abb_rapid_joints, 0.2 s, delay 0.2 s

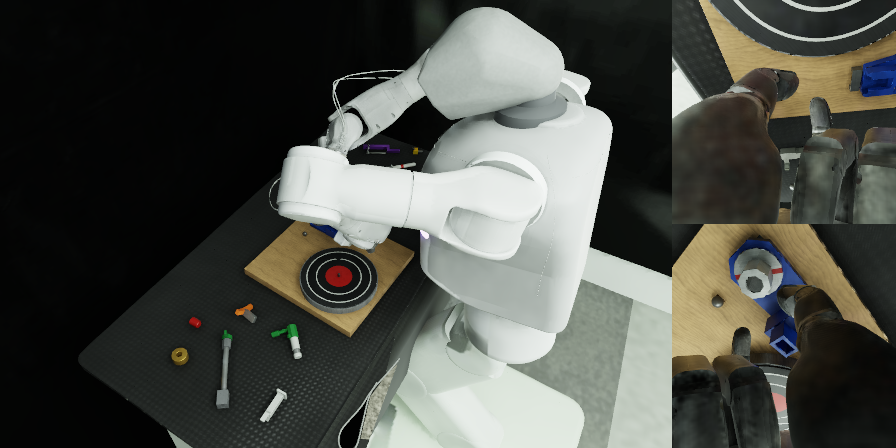R joints 98 -24 -37 68 -136 -27 34, 477 -55 105, 24 2 -97, -1 -100 -3, 39, tips -45 -73 198, -41 -118 197, -21 -77 97, -3 -80 91, 17 -87 79. L joints 106 -24 -52 114 -114 -8 -23, 294 21 108, 10 4 -99, 54 -84 2, 19, tips -42 87 193, -41 112 193, -20 80 101, 0 82 92, 19 85 84. Camera -75 837 1086, 35 -61 -71, -86 -51 1
T_ROB_R: MoveAbsJ [98.1,-24.3,-36.8,68.0,-136.3,-26.6,33.9], vmax, fine, tool0;
T_ROB_R: g_MoveTo 38.7;
T_ROB_R: Set_thumb [-45.2,-72.6,198.3];
T_ROB_R: Set_index [-41.4,-118.2,197.1];
T_ROB_R: Set_middle [-21.4,-76.7,97.0];
T_ROB_R: Set_ring [-2.9,-80.1,91.3];
T_ROB_R: Set_little [17.1,-86.7,79.3];
T_ROB_L: MoveAbsJ [106.4,-24.4,-51.8,113.6,-114.1,-8.1,-22.8], vmax, fine, tool0;
T_ROB_L: g_MoveTo 19.4;
T_ROB_L: Set_thumb [-41.5,86.7,192.5];
T_ROB_L: Set_index [-40.8,112.3,192.9];
T_ROB_L: Set_middle [-20.3,79.7,100.5];
T_ROB_L: Set_ring [0.0,81.8,91.6];
T_ROB_L: Set_little [18.9,85.5,83.8];

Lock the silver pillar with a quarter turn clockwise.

T_ROB_R: MoveAbsJ [96.3,-18.2,-40.7,58.6,-137.7,-37.7,37.7], vmax, fine, tool0;
T_ROB_R: g_MoveTo 40.6;
T_ROB_R: Set_thumb [-45.1,-72.8,198.3];
T_ROB_R: Set_index [-41.3,-118.0,197.0];
T_ROB_L: Set_thumb [-41.9,85.8,193.0];
T_ROB_L: Set_index [-40.8,112.4,193.0];
